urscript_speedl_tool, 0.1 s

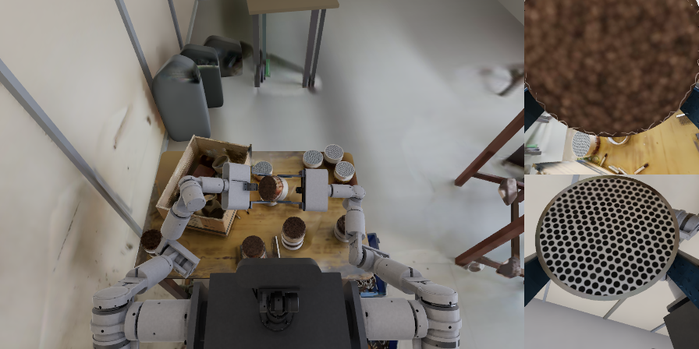R 63 1005 595, -98 -19 -7, -3 47 -88, 88. L 12 1010 600, 80 54 26, -3 47 -88, 93. Camera 1362, -1 84 55, 100 1 0

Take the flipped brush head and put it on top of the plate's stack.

speedl(in_tool([0.000, 0.000, 0.000, 0.00, 0.00, 0.00]), a=5) # right
rq_move(0) # right
speedl(in_tool([-0.002, 0.002, 0.002, 0.00, 0.00, 0.00]), a=5) # left
rq_move(15) # left
